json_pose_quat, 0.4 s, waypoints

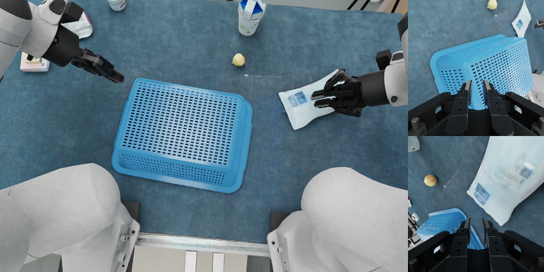R 341 -269 93, 7 70 -71, -50 -59 -63, 18. L 328 231 165, -6 -65 -76, -35 -70 62, 18. Camera 1 2 804, 30 2 -95, 7 -100 0
{"right": {"position": [0.341, -0.269, 0.093], "rotation": [0.372, -0.890, 0.256, 0.066], "gripper": 0.018}, "left": {"position": [0.328, 0.231, 0.165], "rotation": [0.346, 0.920, -0.179, 0.034], "gripper": 0.018}}

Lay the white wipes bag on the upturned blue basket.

{"right": {"position": [0.391, -0.331, 0.092], "rotation": [0.251, -0.878, 0.391, 0.114]}, "left": {"position": [0.362, 0.116, 0.164], "rotation": [0.257, 0.925, -0.276, 0.048]}}
